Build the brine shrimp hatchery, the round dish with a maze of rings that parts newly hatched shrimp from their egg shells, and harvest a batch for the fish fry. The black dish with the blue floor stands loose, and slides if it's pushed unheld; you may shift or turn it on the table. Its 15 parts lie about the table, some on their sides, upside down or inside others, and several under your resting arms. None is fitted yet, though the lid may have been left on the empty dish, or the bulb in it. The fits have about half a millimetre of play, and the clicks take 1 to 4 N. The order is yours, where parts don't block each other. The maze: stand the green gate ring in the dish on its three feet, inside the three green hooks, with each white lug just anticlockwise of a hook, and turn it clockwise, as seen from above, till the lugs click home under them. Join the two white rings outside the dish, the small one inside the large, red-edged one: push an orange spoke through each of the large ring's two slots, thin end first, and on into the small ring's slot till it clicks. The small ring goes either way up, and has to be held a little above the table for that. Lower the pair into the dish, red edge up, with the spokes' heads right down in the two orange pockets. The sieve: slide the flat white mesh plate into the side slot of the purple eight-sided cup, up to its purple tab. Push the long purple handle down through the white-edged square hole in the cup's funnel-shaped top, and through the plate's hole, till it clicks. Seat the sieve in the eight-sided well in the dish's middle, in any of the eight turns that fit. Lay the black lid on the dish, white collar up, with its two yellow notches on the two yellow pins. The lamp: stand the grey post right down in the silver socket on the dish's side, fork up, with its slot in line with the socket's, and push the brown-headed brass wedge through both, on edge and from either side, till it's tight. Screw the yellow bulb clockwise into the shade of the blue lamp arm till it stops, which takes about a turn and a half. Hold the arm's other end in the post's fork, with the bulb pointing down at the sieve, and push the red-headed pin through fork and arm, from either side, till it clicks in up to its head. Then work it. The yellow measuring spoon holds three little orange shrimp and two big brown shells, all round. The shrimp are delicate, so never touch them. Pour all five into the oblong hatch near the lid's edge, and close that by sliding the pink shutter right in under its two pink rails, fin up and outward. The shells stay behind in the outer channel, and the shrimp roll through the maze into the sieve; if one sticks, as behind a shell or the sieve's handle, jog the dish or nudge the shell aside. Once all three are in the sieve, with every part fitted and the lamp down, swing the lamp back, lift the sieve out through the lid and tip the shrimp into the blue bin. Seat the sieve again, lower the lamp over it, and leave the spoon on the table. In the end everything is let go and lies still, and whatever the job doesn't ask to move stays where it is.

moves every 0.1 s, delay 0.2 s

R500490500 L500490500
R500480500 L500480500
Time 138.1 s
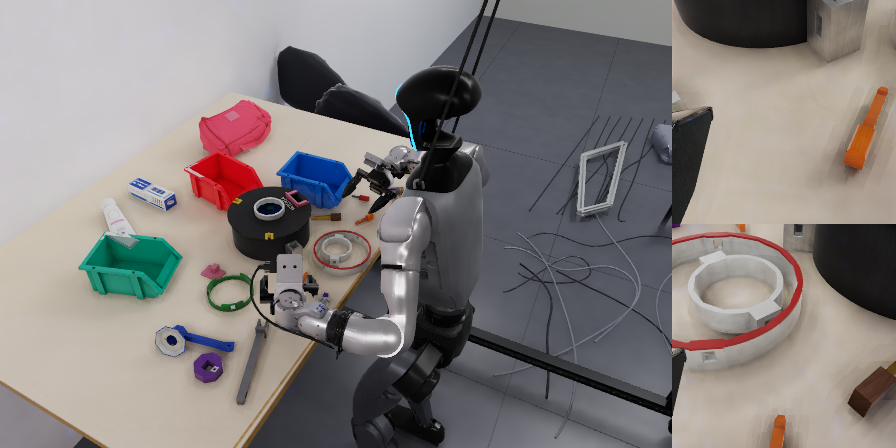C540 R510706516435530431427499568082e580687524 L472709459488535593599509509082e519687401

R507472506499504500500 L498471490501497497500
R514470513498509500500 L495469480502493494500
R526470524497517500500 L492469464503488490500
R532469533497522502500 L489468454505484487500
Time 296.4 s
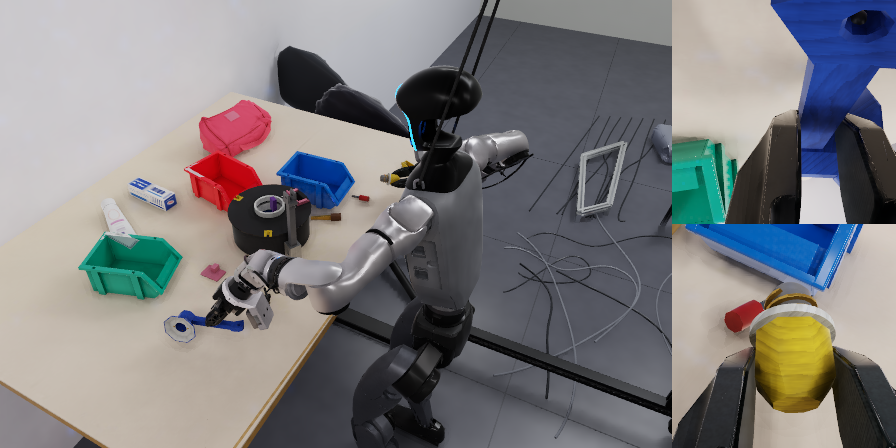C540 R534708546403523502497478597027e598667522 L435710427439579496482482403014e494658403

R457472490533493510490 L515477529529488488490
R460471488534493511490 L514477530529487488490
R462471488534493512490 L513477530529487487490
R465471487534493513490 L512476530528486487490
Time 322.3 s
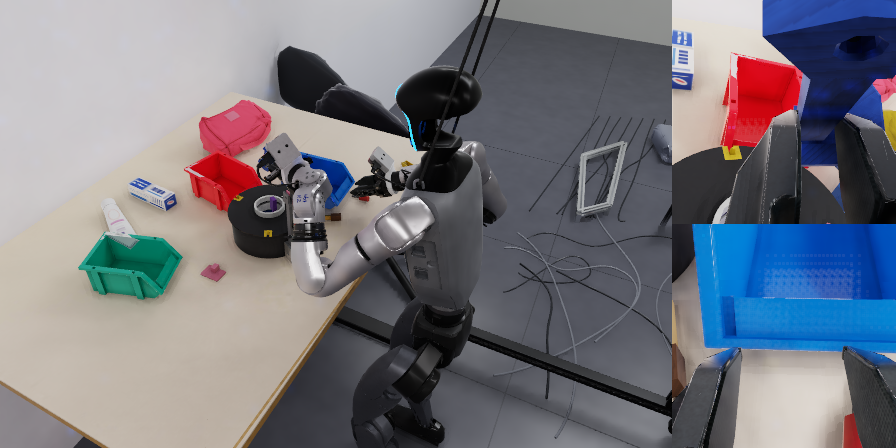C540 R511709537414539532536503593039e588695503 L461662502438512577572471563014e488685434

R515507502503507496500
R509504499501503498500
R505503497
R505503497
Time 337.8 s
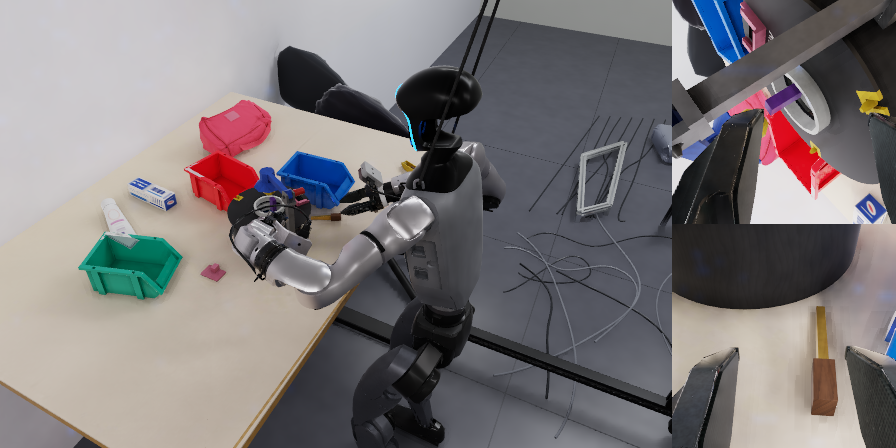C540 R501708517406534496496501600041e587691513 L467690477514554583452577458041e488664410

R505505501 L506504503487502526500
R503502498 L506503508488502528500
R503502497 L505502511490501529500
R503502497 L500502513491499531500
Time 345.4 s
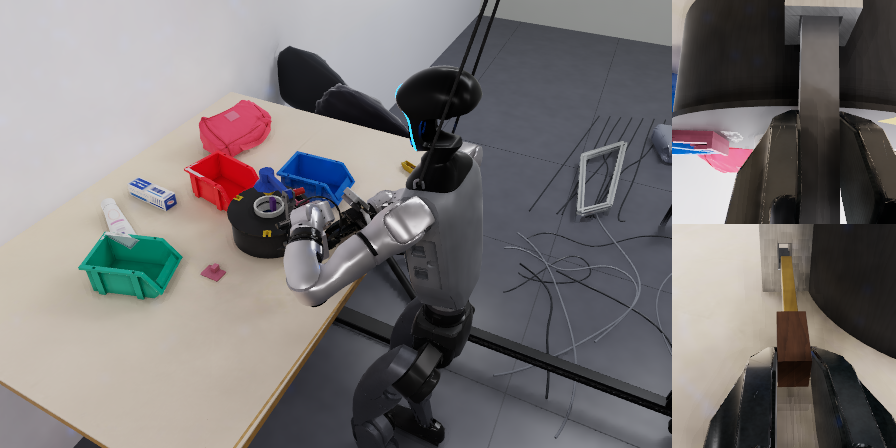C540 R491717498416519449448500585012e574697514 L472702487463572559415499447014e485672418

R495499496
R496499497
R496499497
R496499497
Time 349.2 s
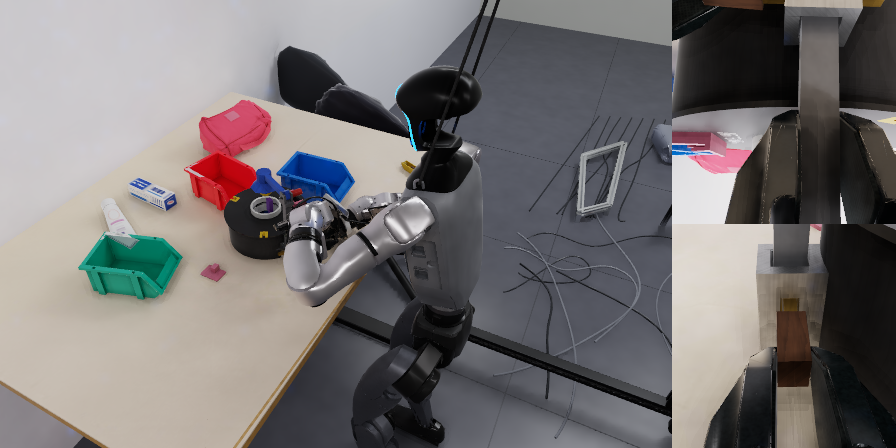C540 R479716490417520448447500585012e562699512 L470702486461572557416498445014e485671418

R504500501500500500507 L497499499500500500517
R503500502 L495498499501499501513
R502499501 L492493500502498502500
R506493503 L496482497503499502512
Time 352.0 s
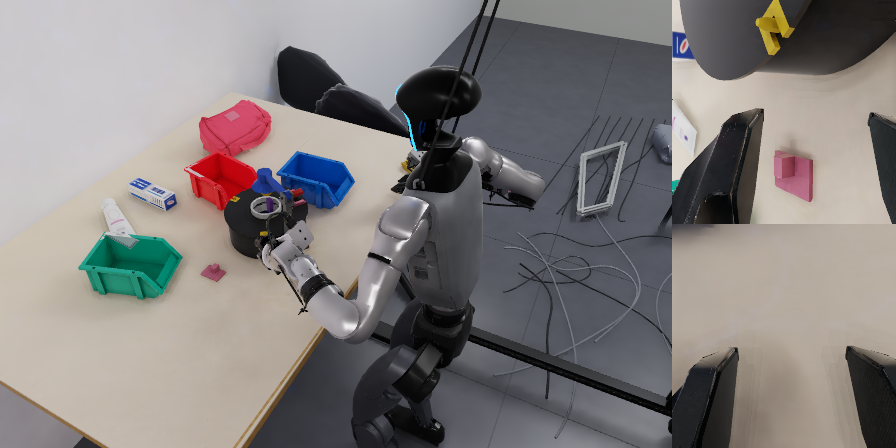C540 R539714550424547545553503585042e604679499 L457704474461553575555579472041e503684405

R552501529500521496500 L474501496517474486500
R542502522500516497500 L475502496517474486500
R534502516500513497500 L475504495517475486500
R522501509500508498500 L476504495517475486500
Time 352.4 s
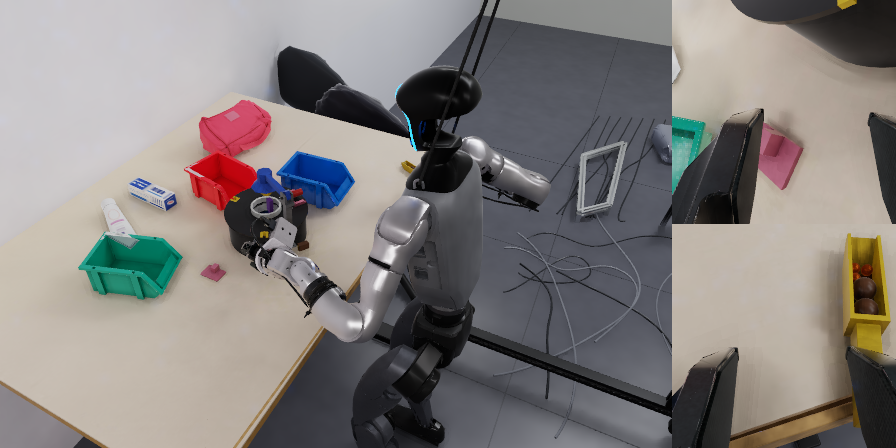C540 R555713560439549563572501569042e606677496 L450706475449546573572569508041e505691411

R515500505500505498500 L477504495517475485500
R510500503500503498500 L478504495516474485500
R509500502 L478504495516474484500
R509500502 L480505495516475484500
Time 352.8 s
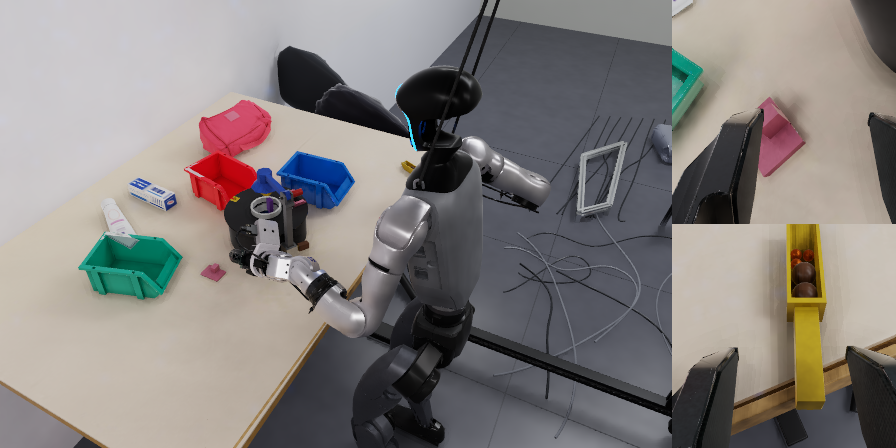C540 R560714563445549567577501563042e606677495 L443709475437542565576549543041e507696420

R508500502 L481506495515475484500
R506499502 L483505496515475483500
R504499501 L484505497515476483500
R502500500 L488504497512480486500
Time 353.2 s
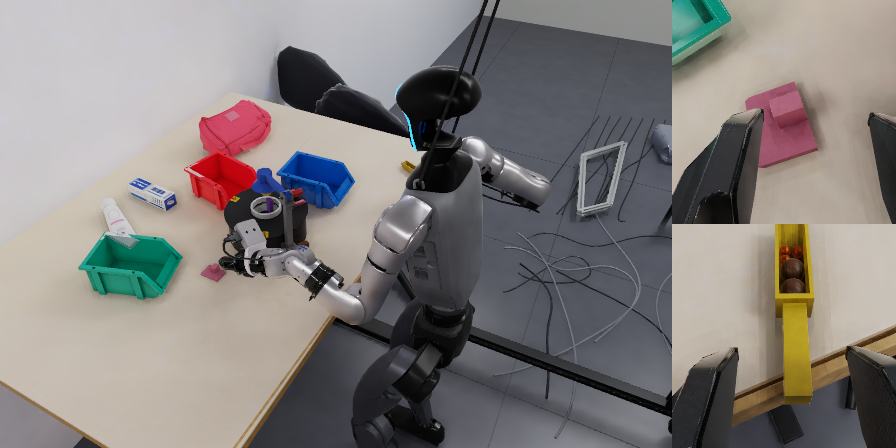C540 R561714563446550568578500562042e606677495 L437711474428543555568526569041e507699429

L491503498509485489500
L495500499504492494500
L498498501502497497500
L500496503
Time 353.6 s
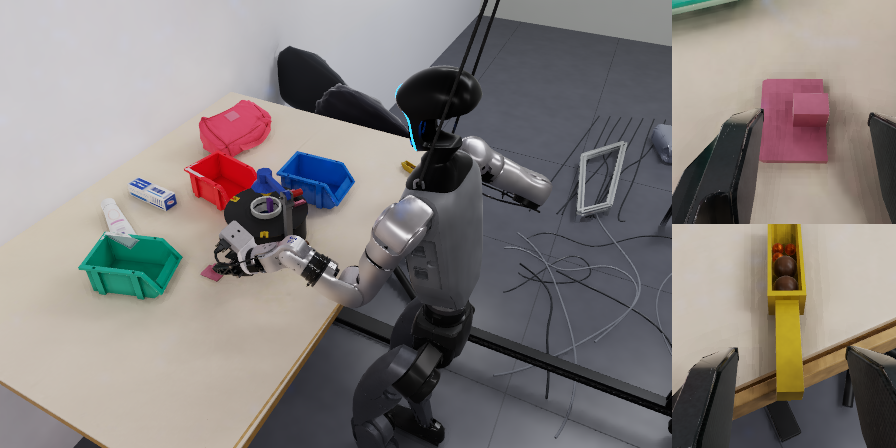C540 R562714564447550568579500562042e606677494 L433713473423549542548501588041e505699440

L500494505
L500494506
L500494506
L500495505
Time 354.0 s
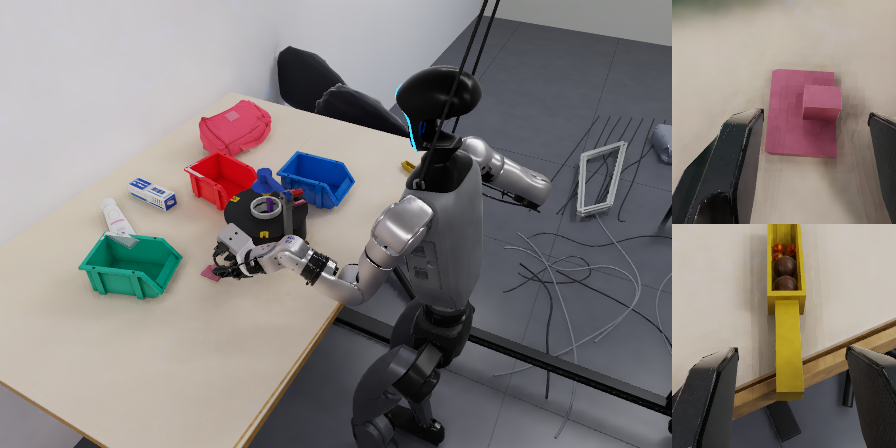C540 R562714564447550568579500562042e606677494 L432714472424551540546499589041e505698441

L500496503
L500498502
hold
hold
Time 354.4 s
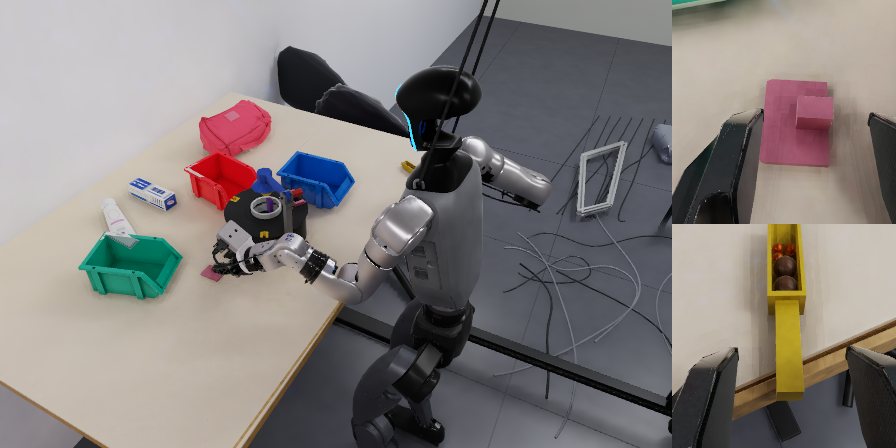C540 R562714564447550568579500562042e606677495 L432713473423550541546499589041e505698441

hold
R497506504500499501492 L497504502
R494511507500499501492 L494507503
R495512508501500500495 L494509504
R496512506 L494509503500500501500
R497510506 L494508502
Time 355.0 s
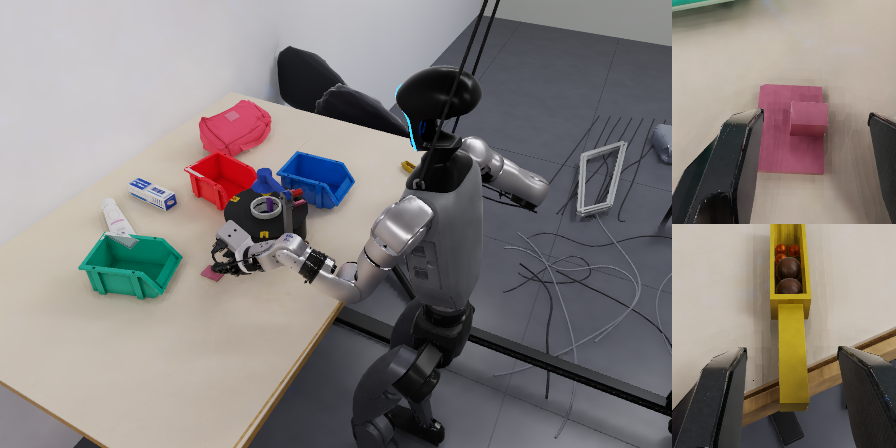C540 R561716565446550568578500562035e605678496 L431714475424550541547499588041e504698441

R497509506 L494508502
R499506504 L496505500
R499504503 L497506500
R498503503 L496506500
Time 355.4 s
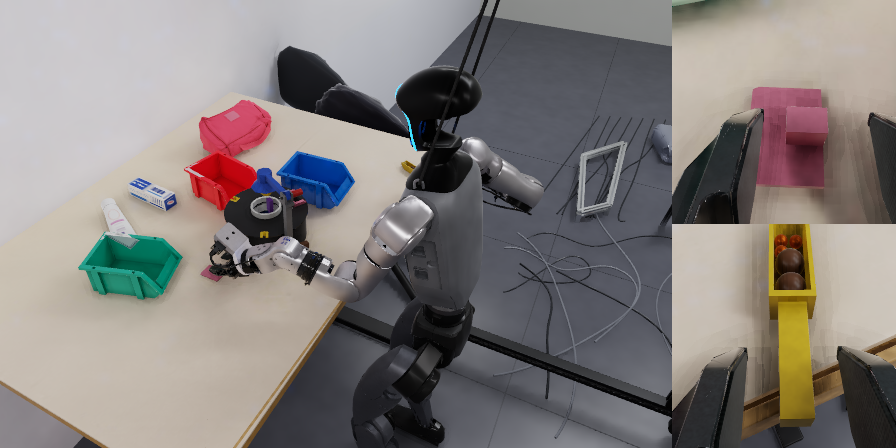C540 R560719566446550568578500562035e603681498 L430716476424549542548499588041e504697442

R497503503 L495506500
R498502502 L496504500
L496503499
R498500501500499500466 L497502498499499500460
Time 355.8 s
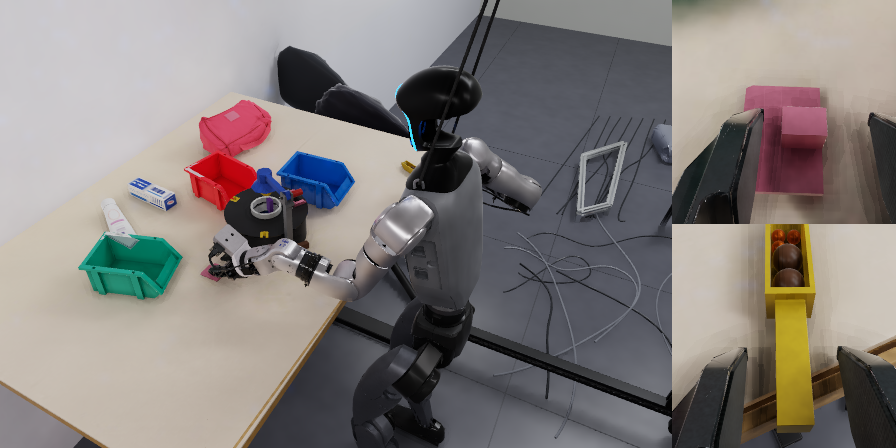C540 R560720567447550568579500562035e603682498 L429718477424549542548499588041e503697442

R498499501500499500466 L498501497499499500460
R499500501500499500480 L498500497499499500473
R499500500500500500489 L498500497499499500484
R500500501500500500489 L498500497499499500484
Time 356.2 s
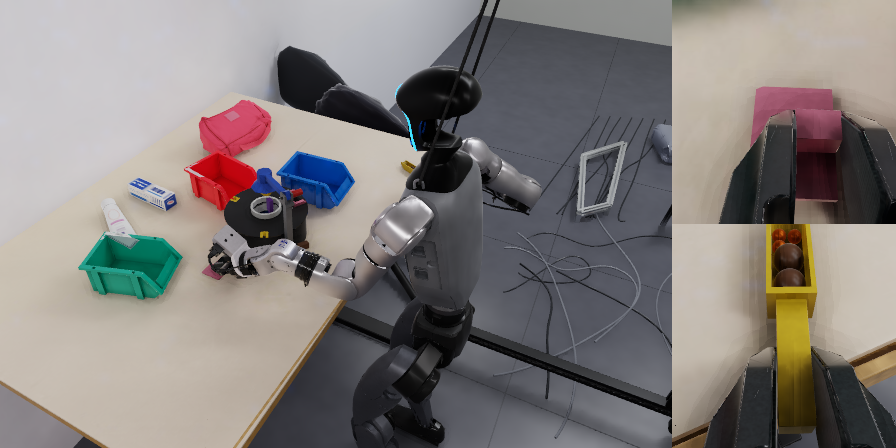C540 R559720567446550568578499562012e603682499 L429719477424549542548499588016e503697443

R500500500500500500489 L499500497500500500484
L499500498
hold
hold
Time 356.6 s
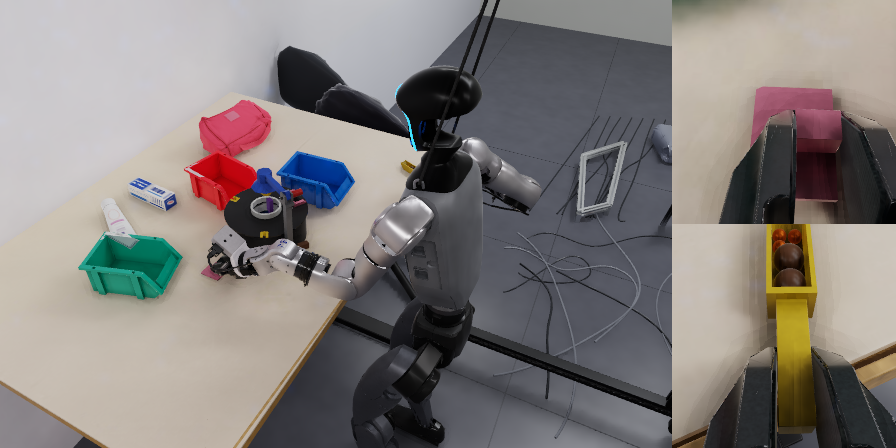C540 R559720567446550568578500562012e602682499 L428719477424549541547500588016e503697443

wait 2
R501489500 L500490500
R501479500 L501479501
R491474496500495500490 L505477500502503504490
R481476492500491501490 L509481500504505508490
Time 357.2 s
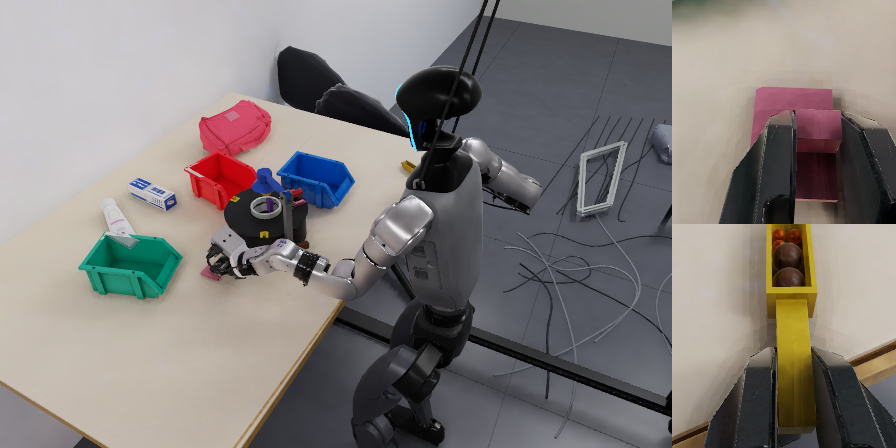C540 R560719567447551568578499562012e603681499 L428718476423550541547500588016e503697442

R471482486500485500490 L513484498507507512490
R466486482500481499490 L514482499509507515490
R462488480500478498490 L517479499512508516490
R462490478499477498490 L519478498514509517490
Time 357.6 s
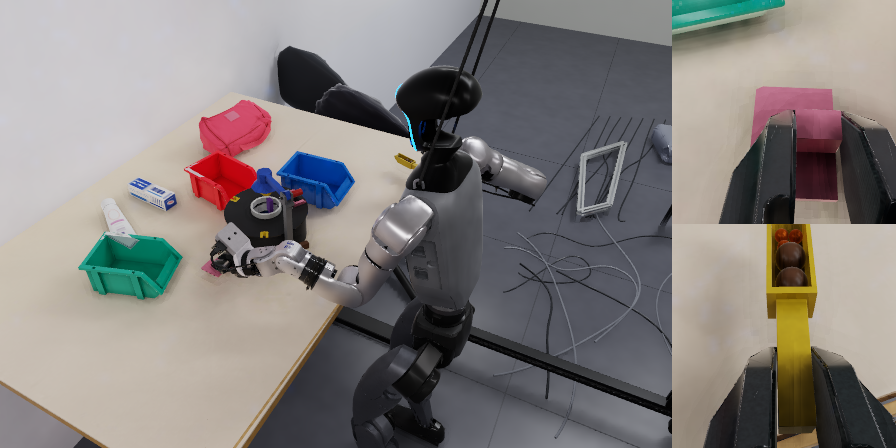C540 R555712565441551563572498569012e605677500 L430713474422543544550501587016e505698439

R463490477499477498490 L523474496517509516490
R463489477499478499490 L525471492518509515490
R464489476499478499490 L526466490520509512490
R465489476499478499490 L526464489520509509490
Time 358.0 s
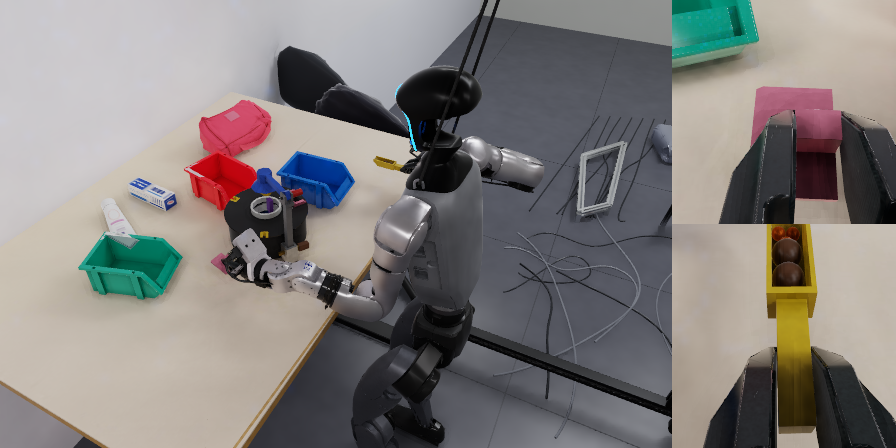C540 R541707558427553543547494588012e604674508 L438707472421519558559498581016e515702433

R467489477499479498490 L526463489520510506490
R468490478498480498490 L527462488519510503490
R469491480498481498490 L526461489517510500490
R470492482498482498490 L525460491515510497490
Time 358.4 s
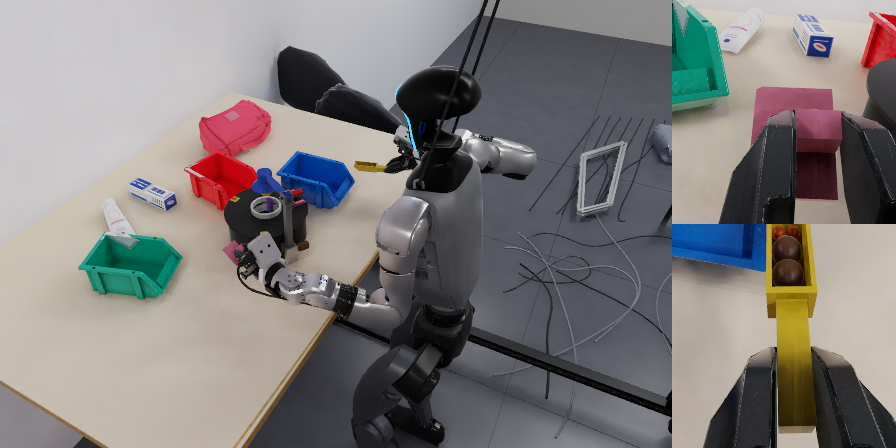C540 R530704552420555525525492597012e602671515 L445697468426500568567489573016e522703429

R469491485498482497490 L523460498510510494490
R468490487498482496490 L522461503506510492490
R469489487497483495490 L520463510501508492490
R472489488497484494490 L519467514498508492490
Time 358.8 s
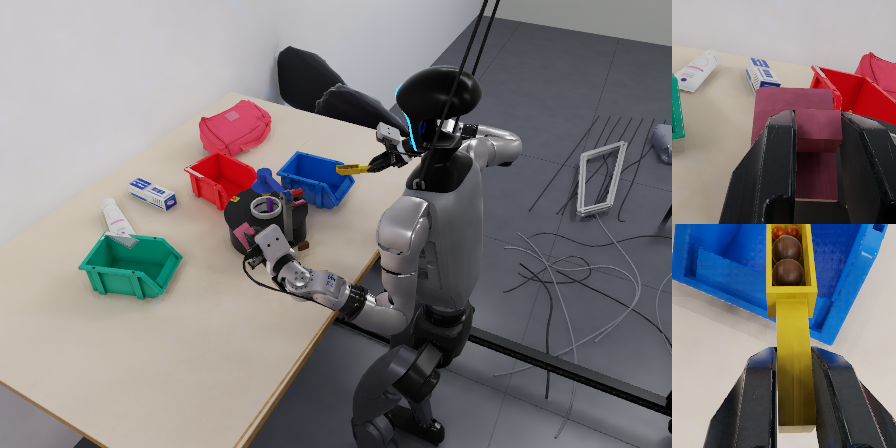C540 R518700546418557505500491600012e595668524 L453683466434488574575477562016e523703426

R475490486497485494490 L517473522492506493490
R477492485497485494490 L515479527488505494490
R479499483497485494490 L513489533482502497490e454478520
R479504482497485492490 L510498536479500499490
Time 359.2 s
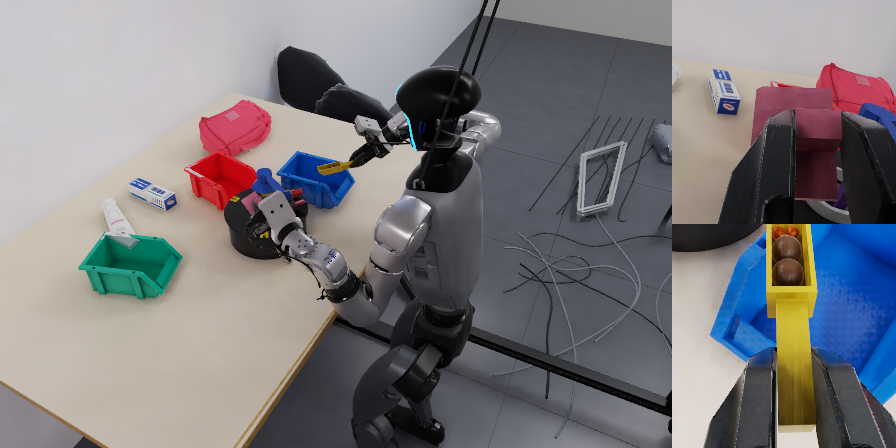C540 R505693540422561485474491596012e582662534 L459665472440492580579474556016e508699430

R479512482499486491490 L509502537480499500490
R478515482499487490490 L509500538482500501490
R483515488500490492490 L506502530484498501490e478476491
R487511493501493494490 L505503525487498500490e481477492
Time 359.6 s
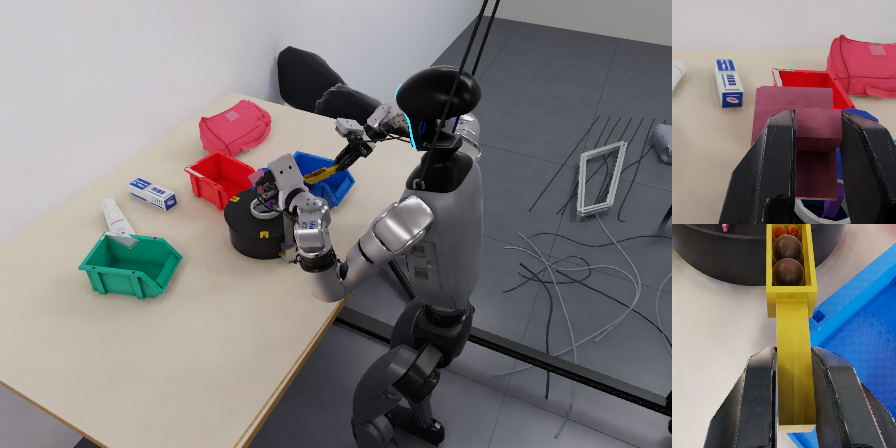C540 R496692532431565468455496589012e570663538 L461660484438507578577490563016e493690436

R493505499501497497490 L502505515493498498490
R495499501 L502505508498500496490
R497496503 L499504501500499497490
R496494502 L498502500
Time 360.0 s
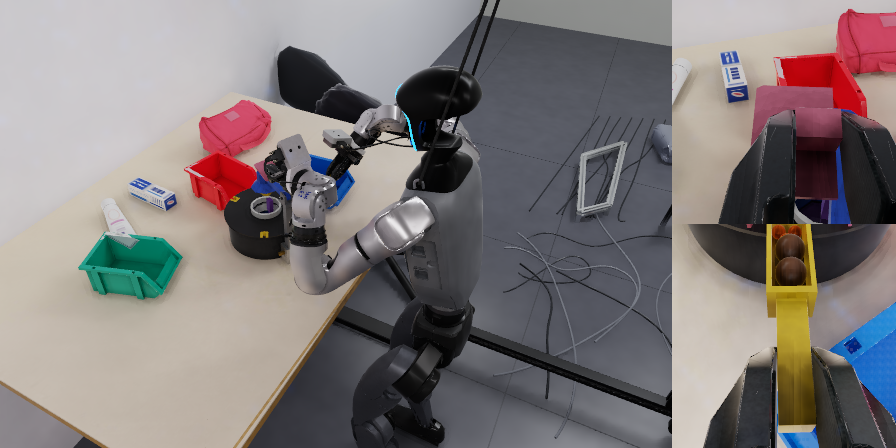C540 R493697529440570462447501585012e563665539 L463660491436515575576502565016e487683434

R495494501 L498502499
R495494501 L498502499
R496495501 L498502499
R498497501 L497500499
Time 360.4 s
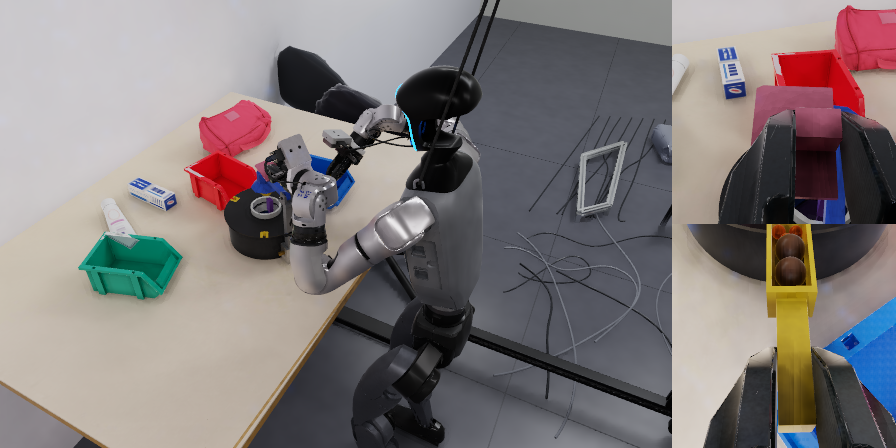C540 R493697529440570462447501585012e563665539 L463660492436516575576501564016e487683435

R499498501 L498500499
R499498500
hold
hold
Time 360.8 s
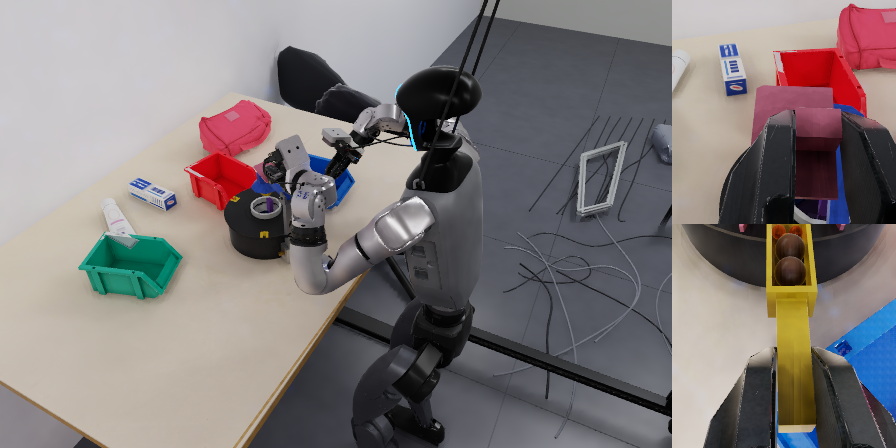C540 R492696529439570462447500585012e562665539 L463660491436517575576500565016e487684435

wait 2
R498497500504500494490
R495494501507499489490
R496495501509499484490
R501501502509501481490
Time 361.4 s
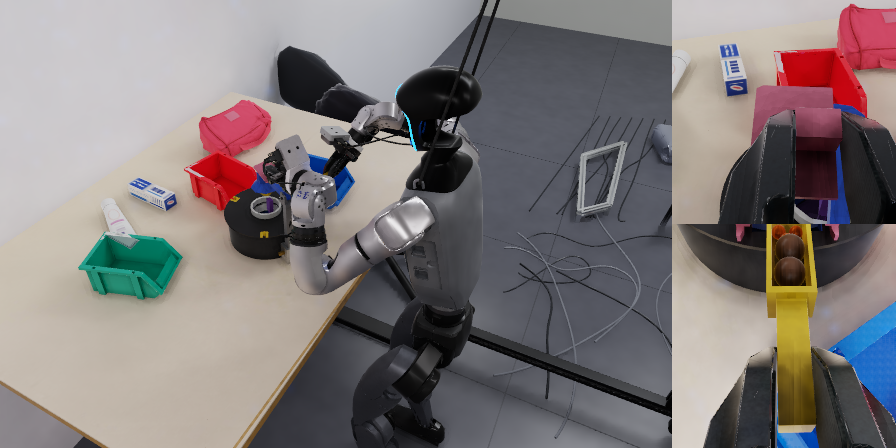C540 R491694529440571464446498584012e560663539 L463660491436517575576500565016e487684435

R502501502510502481490
R502501501510502481490
R501501502510503482490
R501501502509503483490
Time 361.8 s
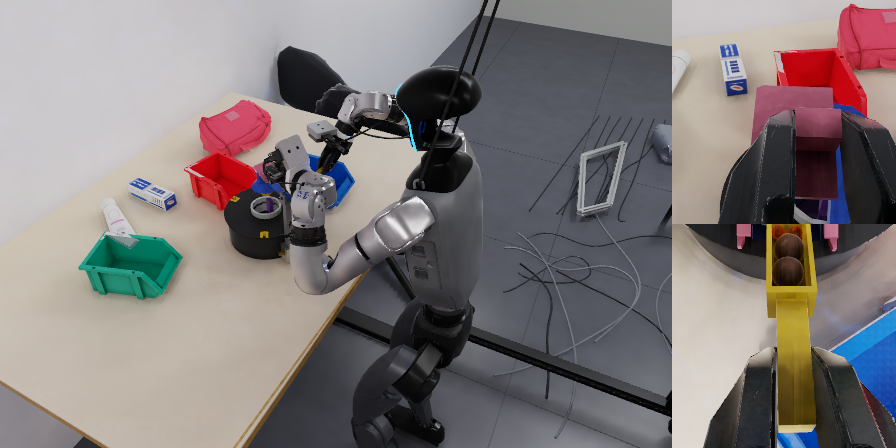C540 R489691528453583471444498583012e550657539 L463660491436517575576500565016e487684435

R502502503508503486490
R501502503507503489490
R501502503506502490490
R499500502505502491490
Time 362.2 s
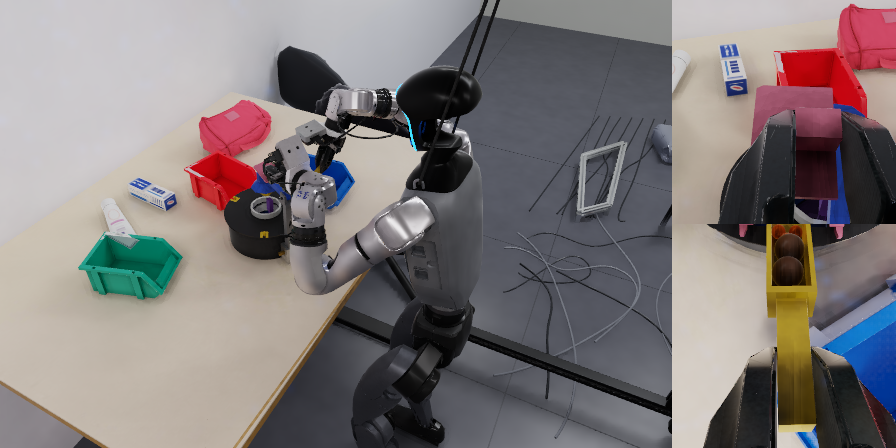C540 R488689527470593481445499583012e541650536 L463660491436517575576500565016e487684435

R499499503506502491490
R499499503506502492490
R499499503506502492490
R498499503506502492490
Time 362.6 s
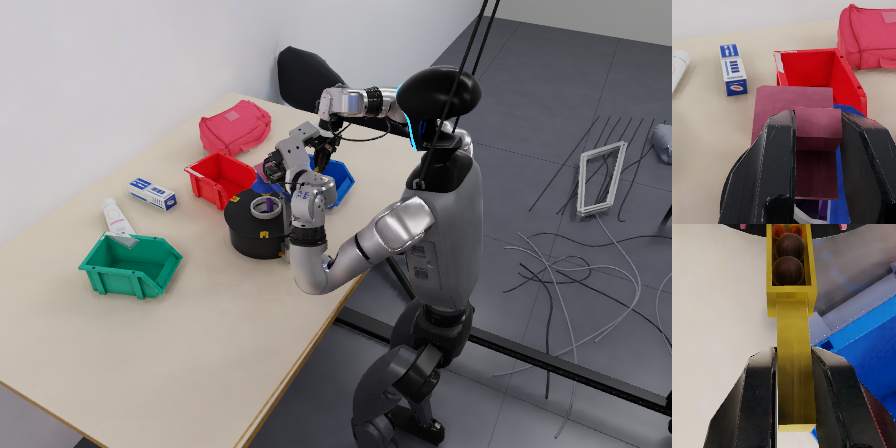C540 R487688527479597486445500583012e536646533 L463660491436517575576500565016e487684435

R499499503504501494490
R500500505503501497490e496492495
R500501504
hold
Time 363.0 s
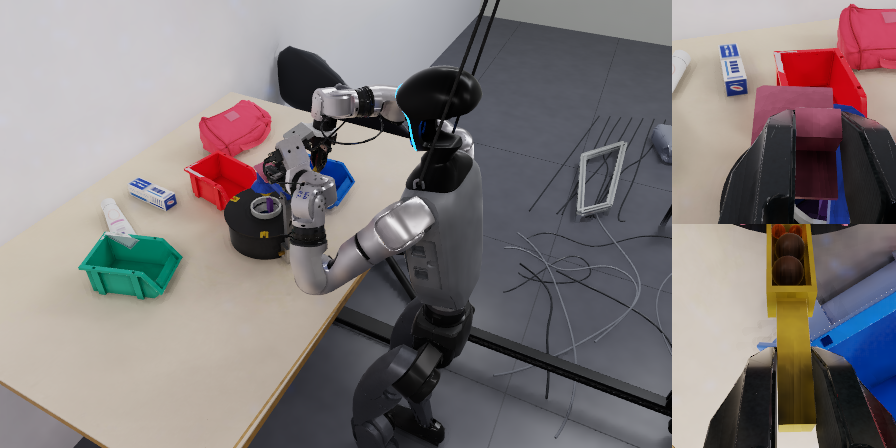C540 R487687526486599491445500584012e532644529 L463660491436517575576500565016e487684435

R501501502
hold
hold
hold
